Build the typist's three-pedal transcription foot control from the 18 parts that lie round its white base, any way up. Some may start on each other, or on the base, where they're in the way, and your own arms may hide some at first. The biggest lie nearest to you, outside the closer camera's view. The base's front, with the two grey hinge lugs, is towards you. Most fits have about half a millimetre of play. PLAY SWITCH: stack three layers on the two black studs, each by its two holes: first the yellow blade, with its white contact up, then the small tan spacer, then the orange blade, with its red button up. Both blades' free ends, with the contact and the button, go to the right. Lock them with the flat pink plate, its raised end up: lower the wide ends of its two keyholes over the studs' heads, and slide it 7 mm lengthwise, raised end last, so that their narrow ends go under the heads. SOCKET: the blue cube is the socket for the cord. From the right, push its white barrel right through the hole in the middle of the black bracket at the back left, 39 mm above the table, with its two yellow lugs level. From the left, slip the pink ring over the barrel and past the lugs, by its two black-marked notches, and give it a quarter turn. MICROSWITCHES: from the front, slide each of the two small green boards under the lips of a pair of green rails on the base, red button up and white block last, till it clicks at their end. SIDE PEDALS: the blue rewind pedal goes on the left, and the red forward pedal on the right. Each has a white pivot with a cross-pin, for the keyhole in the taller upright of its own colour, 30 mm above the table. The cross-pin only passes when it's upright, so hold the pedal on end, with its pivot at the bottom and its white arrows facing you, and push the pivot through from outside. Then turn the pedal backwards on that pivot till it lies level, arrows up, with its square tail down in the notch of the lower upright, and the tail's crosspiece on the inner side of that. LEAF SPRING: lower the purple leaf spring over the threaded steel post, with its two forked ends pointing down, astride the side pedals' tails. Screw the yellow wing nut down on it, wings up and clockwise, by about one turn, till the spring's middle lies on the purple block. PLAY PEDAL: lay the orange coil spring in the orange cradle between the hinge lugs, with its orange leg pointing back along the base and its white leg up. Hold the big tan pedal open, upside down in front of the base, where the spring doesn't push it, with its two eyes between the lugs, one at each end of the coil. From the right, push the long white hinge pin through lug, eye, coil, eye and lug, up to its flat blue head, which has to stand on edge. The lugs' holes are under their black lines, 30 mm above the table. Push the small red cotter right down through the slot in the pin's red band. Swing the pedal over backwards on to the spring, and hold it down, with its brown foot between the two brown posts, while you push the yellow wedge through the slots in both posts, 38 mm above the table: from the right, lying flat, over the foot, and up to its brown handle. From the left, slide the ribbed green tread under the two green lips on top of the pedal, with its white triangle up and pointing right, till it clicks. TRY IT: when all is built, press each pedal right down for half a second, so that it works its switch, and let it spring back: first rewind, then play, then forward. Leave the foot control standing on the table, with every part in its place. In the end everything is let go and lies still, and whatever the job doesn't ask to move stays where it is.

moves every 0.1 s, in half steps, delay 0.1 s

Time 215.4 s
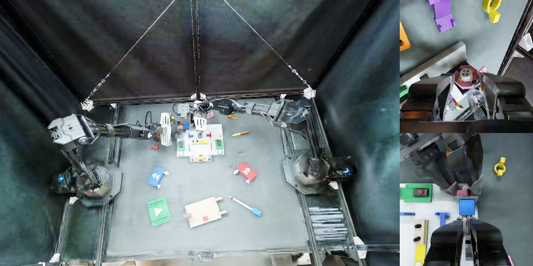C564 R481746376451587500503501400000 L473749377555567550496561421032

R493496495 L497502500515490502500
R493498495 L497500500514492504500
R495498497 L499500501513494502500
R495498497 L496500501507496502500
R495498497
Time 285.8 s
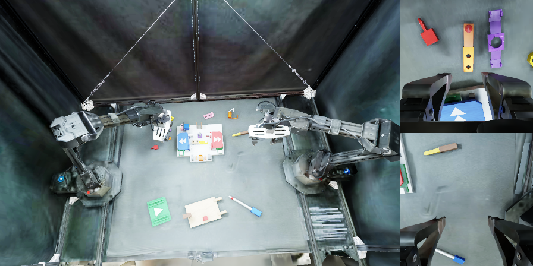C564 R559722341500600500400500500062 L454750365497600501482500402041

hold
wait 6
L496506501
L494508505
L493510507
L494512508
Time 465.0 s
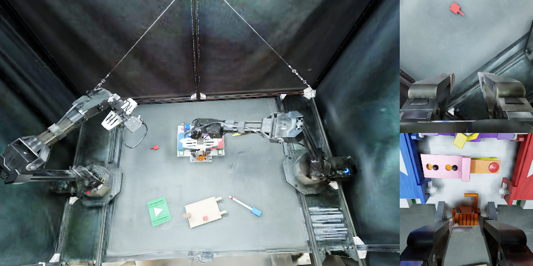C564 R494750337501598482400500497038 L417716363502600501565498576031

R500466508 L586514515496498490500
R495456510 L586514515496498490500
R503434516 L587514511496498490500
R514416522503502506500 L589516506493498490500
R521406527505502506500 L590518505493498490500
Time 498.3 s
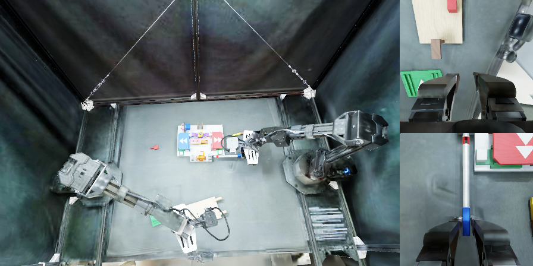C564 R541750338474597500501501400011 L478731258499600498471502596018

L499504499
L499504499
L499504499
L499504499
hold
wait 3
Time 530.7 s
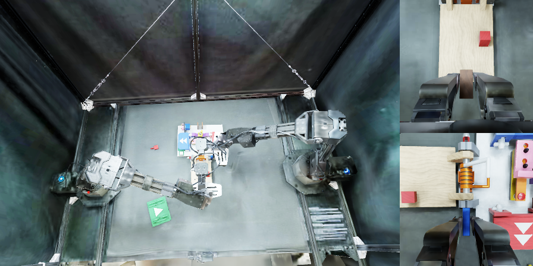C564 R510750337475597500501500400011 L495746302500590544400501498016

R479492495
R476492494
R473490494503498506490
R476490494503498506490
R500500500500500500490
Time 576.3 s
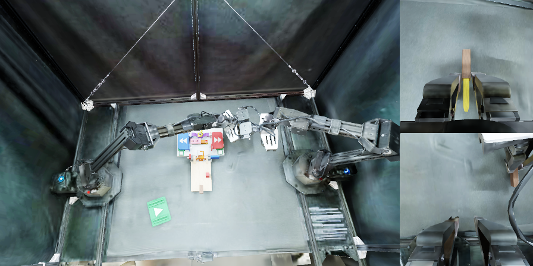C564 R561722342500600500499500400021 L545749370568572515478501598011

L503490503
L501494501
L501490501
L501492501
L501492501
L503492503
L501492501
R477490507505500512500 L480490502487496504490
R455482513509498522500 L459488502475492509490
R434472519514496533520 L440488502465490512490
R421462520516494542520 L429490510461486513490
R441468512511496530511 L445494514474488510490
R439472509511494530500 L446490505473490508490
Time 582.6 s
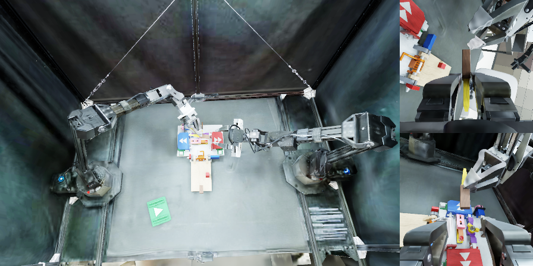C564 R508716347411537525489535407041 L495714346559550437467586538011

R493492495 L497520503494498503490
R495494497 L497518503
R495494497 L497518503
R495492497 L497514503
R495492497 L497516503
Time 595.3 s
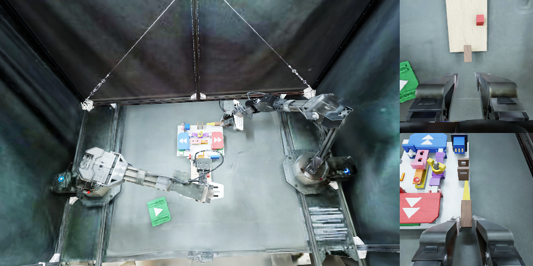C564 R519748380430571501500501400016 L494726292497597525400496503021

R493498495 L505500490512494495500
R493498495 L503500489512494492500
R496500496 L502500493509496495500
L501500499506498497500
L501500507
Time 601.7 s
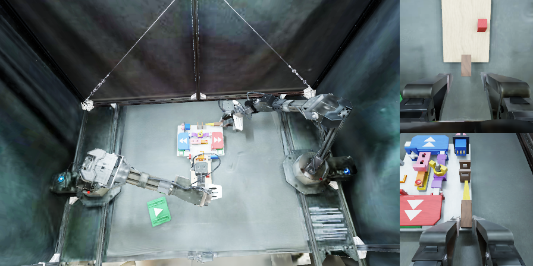C564 R518748379429571500501500400016 L494740296500595532400500499039

L501514510
L501518507
L501520501
L501516499
L501516499
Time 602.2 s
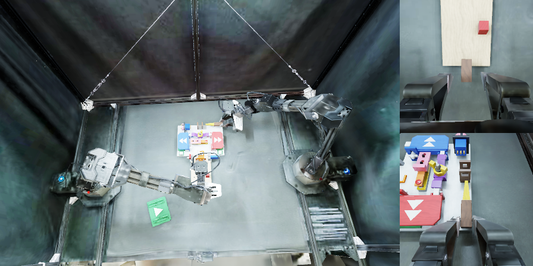C564 R518748379429571500501500400016 L494742298500595531400500499039

L501518499
L501516499
L501516499
L501514499
L500514497
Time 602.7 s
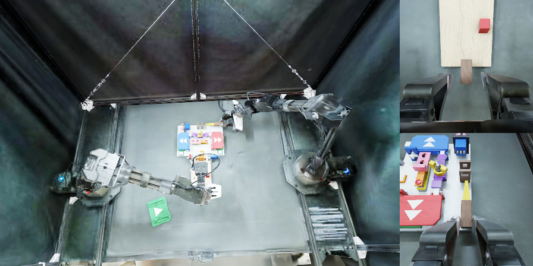C564 R518748379429571500501500400016 L494745298500595531400500499039

L501508499
L501506499
L501506499
L501506499
L501504499
L500504497
L500504497
L501504499
L501504499
L501504499
L501504499
L501504499
L501504499
hold
L501504499
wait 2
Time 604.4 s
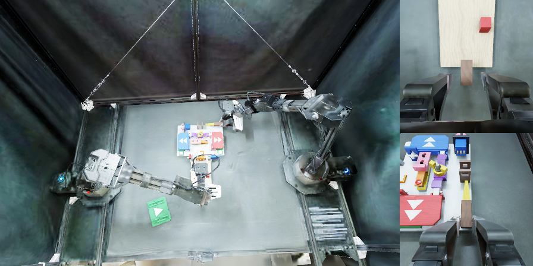C564 R518748379429571500501500400016 L494746298500595532400500499039

hold
hold
L500500497500498500461
L500500497500500500461
L501498499500500500476
L501496499500500500485
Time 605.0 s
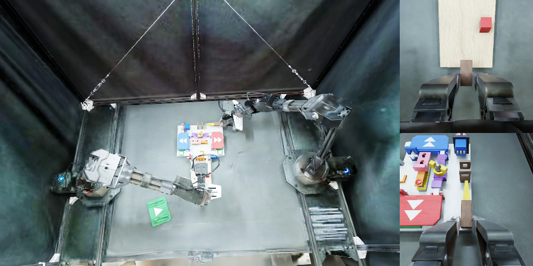C564 R518748379429571500501500400016 L494747298500595532400500498016

L501496499500500500485
L501496499500500500485
L501496499
hold
L501496499
L503496497
L503496497
hold
L501496499
L501496499
L503496497
L503496497
hold
L504482502497500497490
L510464505497498494490
L511448512497498494490
L506436516496498496490
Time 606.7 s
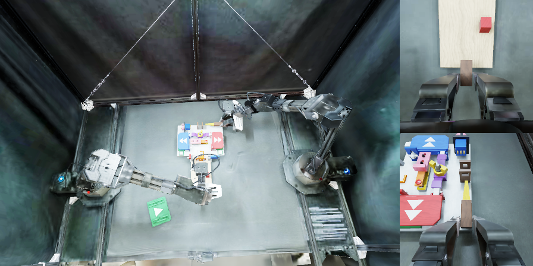C564 R518748379429571500501500400016 L495746298499595531400500498016

L505424520495498494490
L504418526496498493490
L504420531496498493490
L502420536496498493490
L502422541497498494490
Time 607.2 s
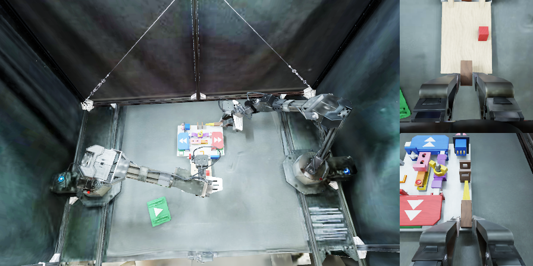C564 R518748379429571500501500400016 L495735302499596529400500498016

L502424544497498494490
L502426547497498494490
L500430551496498493490
L501434555496498493490
L502436560496498493490
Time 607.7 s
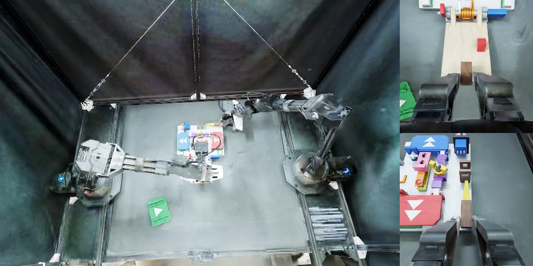C564 R518748379429571500501500400016 L495724309499597526400499498016

L499440562497498494490
L499442565499498493490
L500448569499498493490
L500450572499496493490
L501462574499496496490
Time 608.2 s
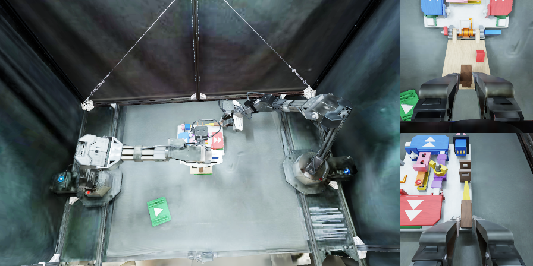C564 R518748379429571500501500400016 L495717320499597523400499499016

L501470577
L501478577499498496490
L501484574
L501490577499498499490
L501492579
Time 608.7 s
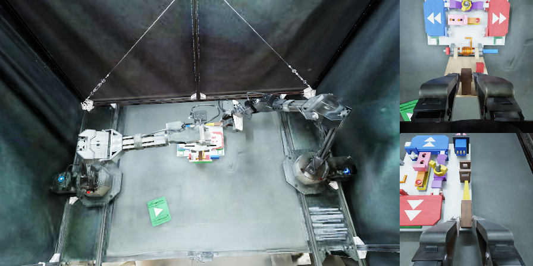C564 R518748379429571500501500400016 L494713333499598520400500499016

L501498582499496496490
L501502582499496496490
L503508581
L501512579499496496490
L501516577
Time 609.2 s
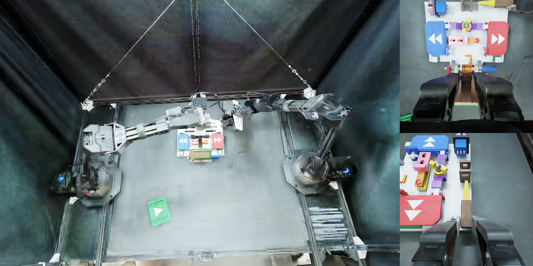C564 R518748379429571499501500400016 L494713347499598518400499499016

L501520577499496496490
L503524570
L503526570499498496490
L503532570
L501538574499496499490
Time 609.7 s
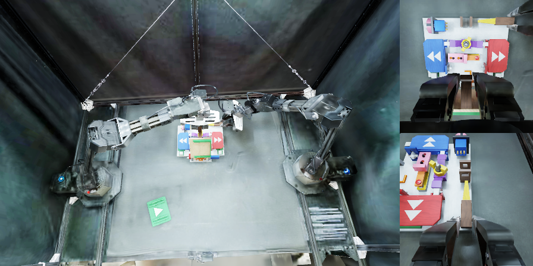C564 R518748379429571499501500400016 L494718359500599515400500499016

L502536562
L503532551499498496490
L502524541
L502522536
L502520533
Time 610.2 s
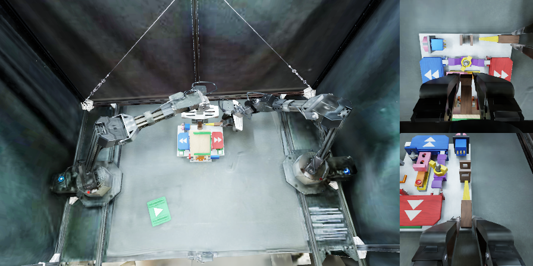C564 R518748379429571499501500400016 L494726368499599513400500499016

L500518530
L500518527500498497490
L500514524
L500512521
L502512517
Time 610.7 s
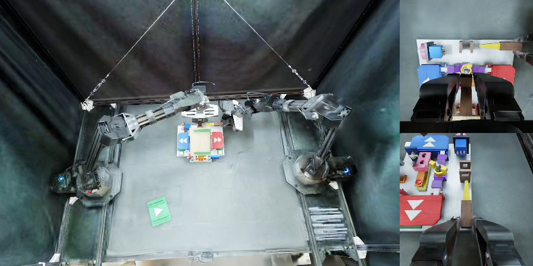C564 R518748379429571500501500400016 L494730371499599513400499499016

L502510514
L501506516
L501504513
L499504511
L496502514501498499490
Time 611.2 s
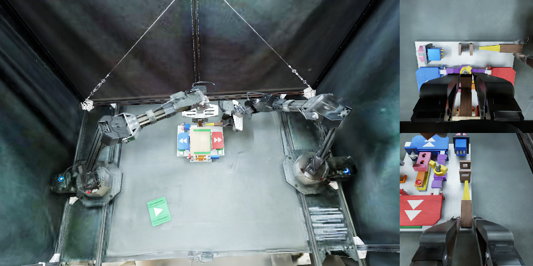C564 R518748379429571500501500400016 L494731372500599513400500499016

L496502514
L495502512
L495502512
L495500512
L495500512
L495500512
L495502512
L495500512
L497500511
L498500510
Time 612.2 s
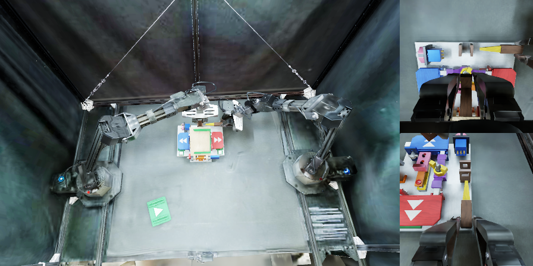C564 R518748379429571500501500400016 L494732373500599513400500499016

L497498511
L498498510
L498498510
L498498510
L498498510
L498498510
L498498510
L498498510
L498498510
L497498508
L497498508
L497498508
L498496507
L497496508
L497496508
L498496507
L498496507
L498496507503498500514
L498496507503498500513
L497496505500500500510
L502498493
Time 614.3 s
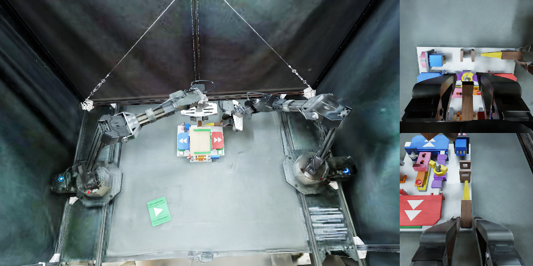C564 R518748379429571500501500400016 L493732376500599514400500497027

L508496482
L510496478
L510498481
L511474477
L513452475
L512420460499506501472
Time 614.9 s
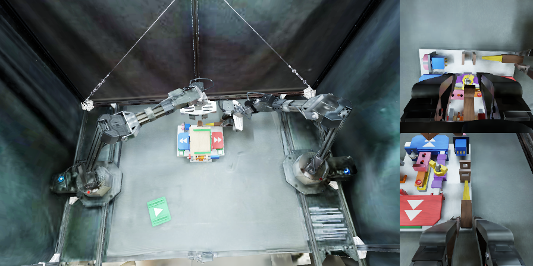C564 R518748379429571500501500400016 L492730377500599514400500496027

L512400447499506501472
L513414421504506499486
L514434404509506495500
L514450407509506495500
L508478415519506491500
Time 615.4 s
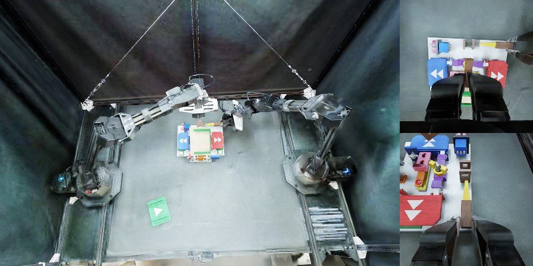C564 R518748379429571500501500400016 L493716369500599517400501495000

L499502423526506487500
L497514430526510484500
L495522437521514487500
L494522449518512490500
L497514460512510492500
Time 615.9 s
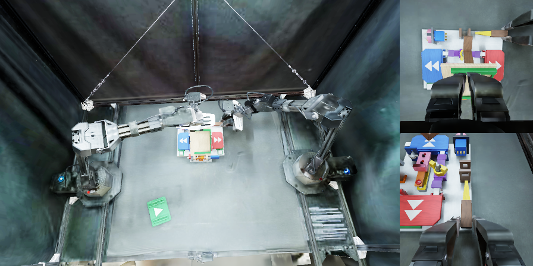C564 R518748379429571500501500400016 L492719358510593534401511499000

L499514466506508497500
L500514473503506500500
L501514477
L501512475
L501508475500506500500
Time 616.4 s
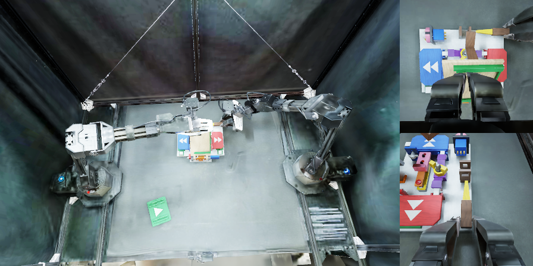C564 R518748379429571500501500400016 L491722357512592537401512500000

L504508475500506500500
L506510476
L504508478
L503506476
L503504476
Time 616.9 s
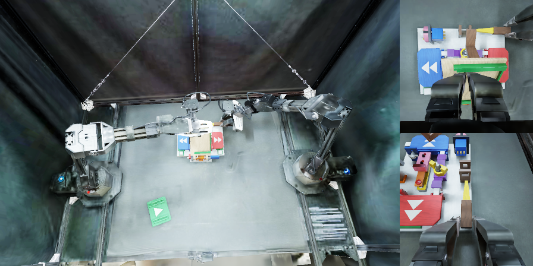C564 R518748379429571500501500400016 L491725357513592537401513501000

L503502476
L501500477
L503500476
L504498480
L501498483
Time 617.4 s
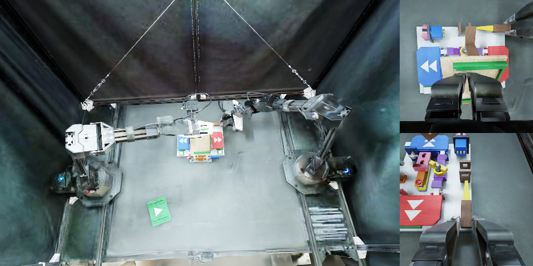C564 R518748379429571500501500400016 L491725356513592537401513502000

L502498485
L502498485
L502498485
L502498485
L502498485
L502498485
L502498487
L500498492
L499498496
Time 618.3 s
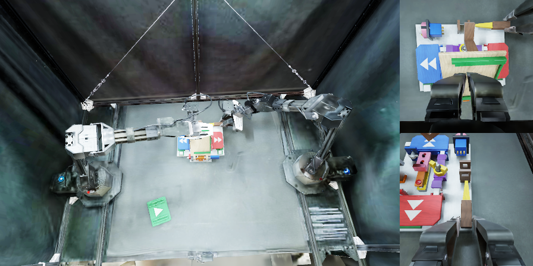C564 R518748379429571500501500400016 L492725354513592537401512503000

hold
hold
L498512513
L496526525499498501500
L497530530
L495532534
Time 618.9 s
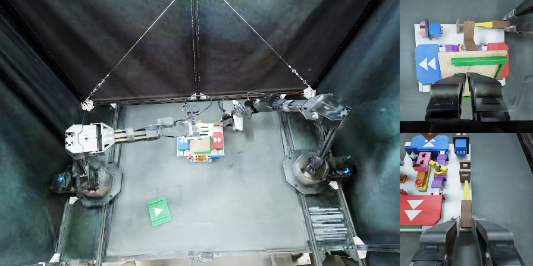C564 R518748379429571500501500400016 L492726355513592537401513503000

L494536532
L495536531
L494538529
L494540529
L493540528
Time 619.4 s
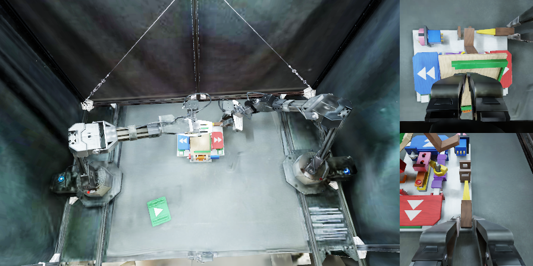C564 R518748379429571500501500400016 L491730359514592537401514503000

L494542527
L493542525
L496540522
L493538519
L493534517
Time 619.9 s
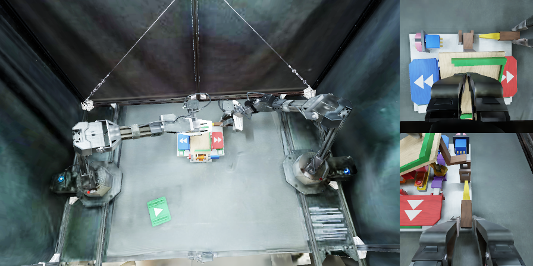C564 R518748379429571500501500400016 L492735363514592537401514502000

L493530517
L494530514
L495528512
L495528512
L494526514
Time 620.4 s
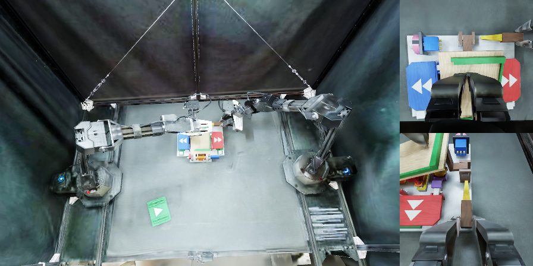C564 R518748379429571500501500400016 L492738364514592537401514503000

L492528512
L492528512
L492526512
L494524511
L492520509
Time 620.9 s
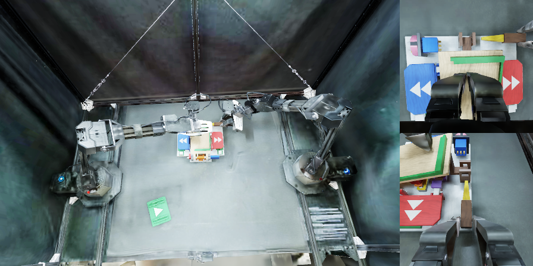C564 R518748379429571500501500400016 L492740365514592537401514503000

L494514508500500503500
L494512505
L494510505
L496508504
L496508504
L496508504
L496508504
L497508505
L497508505
L496508504
L497508505
L495508507
L497508505
L497508505
L497508505
L497508505
L497508505
L497508505
L497508505
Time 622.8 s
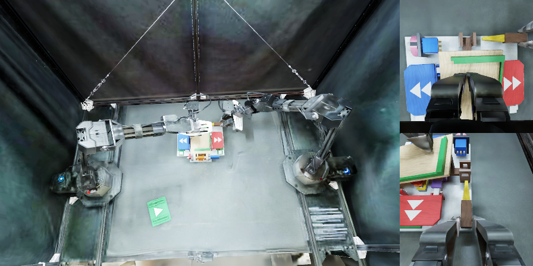C564 R518748379429571500501500400016 L492740365513592537401513503000

L498506504
L498502504
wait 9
R494500500
R490500498
R487500501
R487500501500500503490
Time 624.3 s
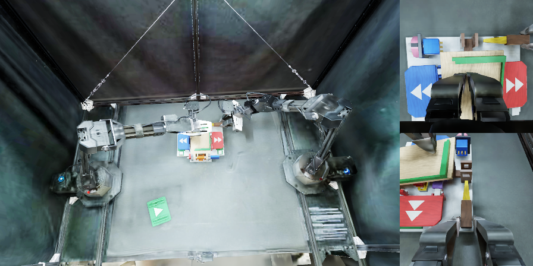C564 R517748378429571499501500400016 L491741365513592537401512503000

R487500504
R487500504
R487500504
R484498503
R486498505
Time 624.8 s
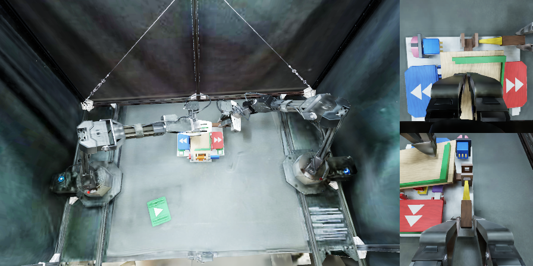C564 R515748378429570499501500400016 L491741365513592537401512503000

R490500504
R490498504
R488498505
R487498504
R487500501
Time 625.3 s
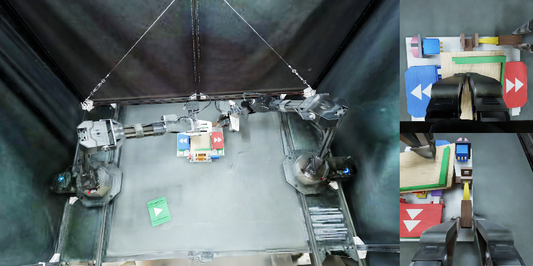C564 R513748379429570499501500400016 L491741365513592537401512503000

R484498501
R483500502
R482502500
R483502502
R483502502
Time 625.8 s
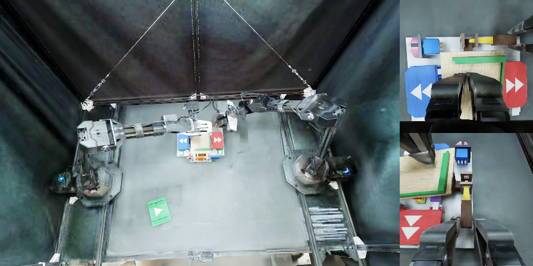C564 R511748379428570499501500400016 L491741365513592537401512503000

R482500500
R483500502
R483502499
R483500502
R483500502
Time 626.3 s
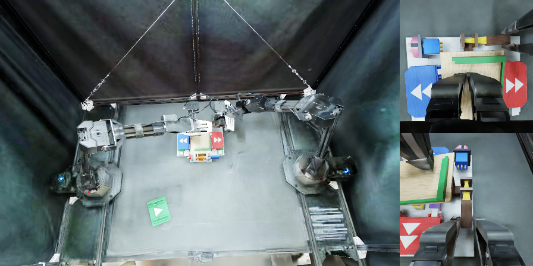C564 R508748378429570499501500400016 L491741365513592537401512503000

R484500503
R484500503
R486500502
R487500504
R489500502
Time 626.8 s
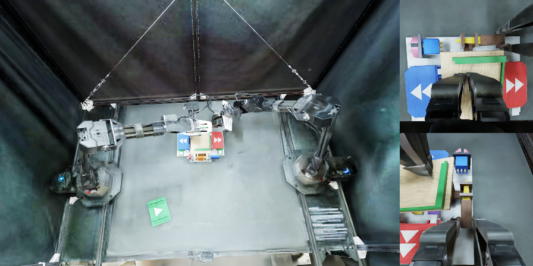C564 R505748379429570499501500400016 L491741365513592537401512503000

R489498502
R489500502
R489500502
R488500505
R500500500
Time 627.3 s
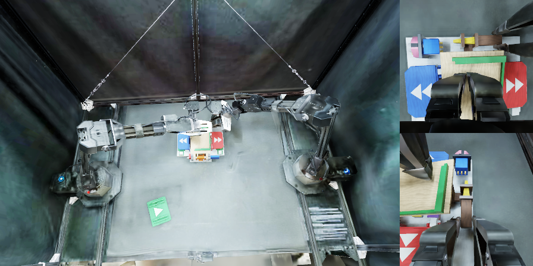C564 R504748378429570499502500400016 L491741365513592537401512503000

R500500500
R500500500
hold
R501500501500500500514 L501478499
R500500500500500500512 L504456496
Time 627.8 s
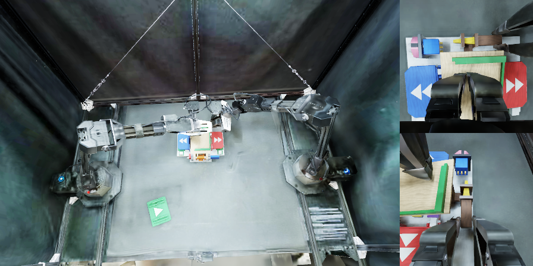C564 R504748378429570499502500400017 L491741366512592537401512503000

R511488501500500500509 L503450468496500496540
R521476503 L504452438492498494540
R527468506 L504458427491498492540
R539460511499496501500 L501476411490498495530
R550458514497490500500 L495490405490498495517
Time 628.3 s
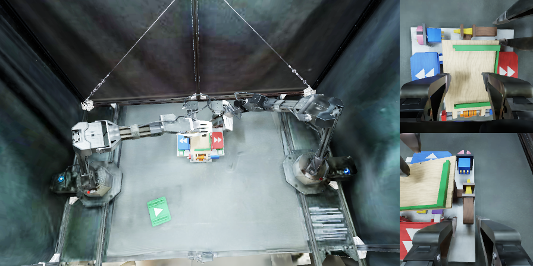C564 R507746378429571497504499400027 L491734359513593533401513500048

R557454516496486498500 L491496403488496495507
R560468516495484494500 L487498402488496495500
R557474519493480493500 L484500404488496495500
R554478521493478493500 L483502406487496498500
R550482523495482491500 L479502404487496498500
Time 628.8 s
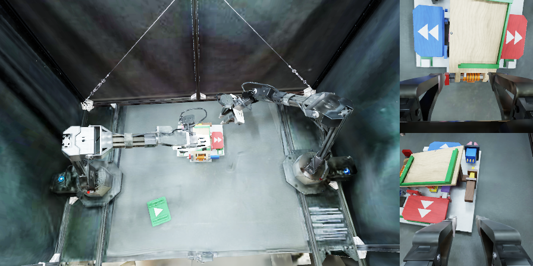C564 R519740380434573484517494402027 L489735340513596526401515494060

R546488521495488491500 L474502405487494498500
R541494519495490491500 L470504406487494498500
R533498516495492494500 L467506409487494501500
R527496516496494496500 L464506412487494501500
R523498514496496496500 L460506413489494502500
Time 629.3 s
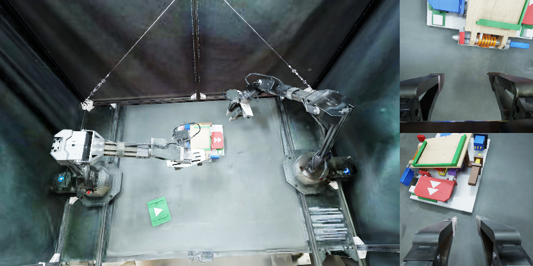C564 R528739382441576474527489404027 L483737323512598518402515487060

R513498512 L455506414489494502500
R507498510 L452508414487494504500
R502498509 L451510415487494504500
R500498508 L446510419488494505500
R500498508 L442510420490494507500
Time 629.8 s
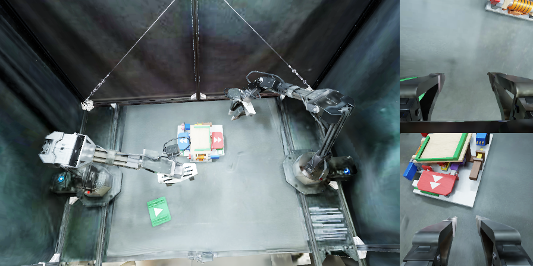C564 R530739383443577472529487405027 L474738306509599511403511480060

R501496510 L439512423490492507500
R500498508 L458508447493496504500
R500498508 L455510452493496504500
R500498508 L445512447493492507500
R500498508 L434514435491490508500
